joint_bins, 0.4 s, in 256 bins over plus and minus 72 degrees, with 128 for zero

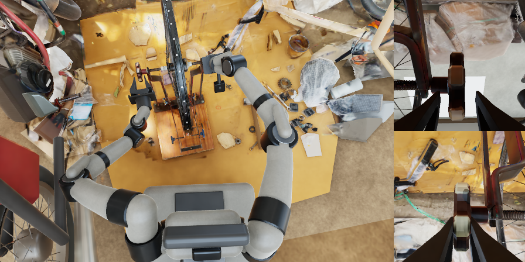R joints -75 16 -61 -54 -82 -43 -25, 652 -63 383, 59 10 -80, -17 99 -1, 16. L joints -45 52 -71 -96 -124 32 -50, 591 231 361, 98 17 1, -17 98 0, 37. Camera 23 24 1359, 32 -2 -95, -2 -100 1

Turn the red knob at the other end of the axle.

128 128 128 128 128 128 128 34 128 128 128 128 128 128 128 102
